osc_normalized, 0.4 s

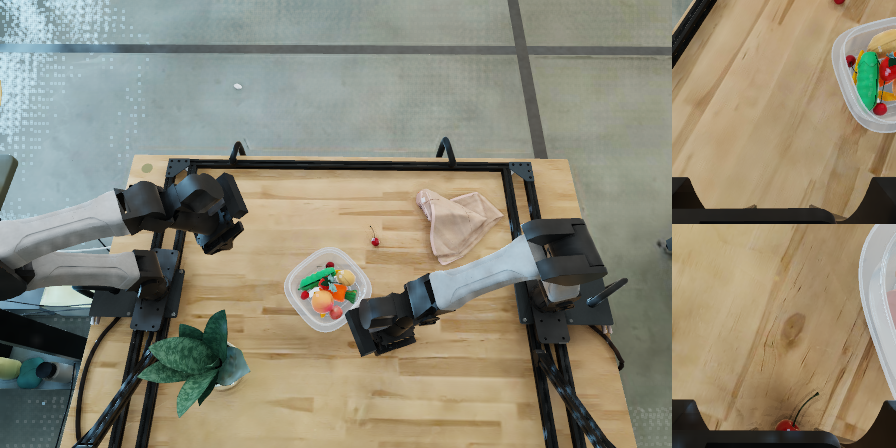R -79 -107 17, -14 29 -95, 92 39 -2, 48. L 90 280 140, 23 -45 -86, -89 -45 0, 45. Camera -279 6 1035, 42 2 -91, 3 -100 -1

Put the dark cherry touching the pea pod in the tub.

[0.006, -0.001, -0.004, -0.004, -0.001, -0.004, -0.28, 0.000, 0.000, 0.000, 0.000, 0.000, 0.000, -0.21]
